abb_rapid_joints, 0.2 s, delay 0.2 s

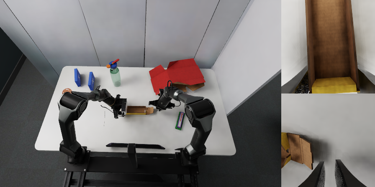R joints 21 106 -55 17 42 8, 286 -152 45, 0 20 -98, 1 -98 -20, 12. L joints -23 114 -54 -52 34 111, 288 81 14, 1 -45 -90, -100 -1 0, 53. Camera -158 -40 978, 51 1 -86, 2 -100 0
T_ROB_R: MoveAbsJ [21.0,105.6,-55.3,17.2,41.6,7.6], vmax, fine, tool0;
T_ROB_R: g_MoveTo 12.3;
T_ROB_L: MoveAbsJ [-23.1,114.1,-54.2,-52.1,34.3,110.8], vmax, fine, tool0;
T_ROB_L: g_MoveTo 52.9;

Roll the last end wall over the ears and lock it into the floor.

T_ROB_R: MoveAbsJ [22.6,107.7,-55.6,13.8,39.8,11.6], vmax, fine, tool0;
T_ROB_R: g_MoveTo 18.0;
T_ROB_L: g_MoveTo 45.9;
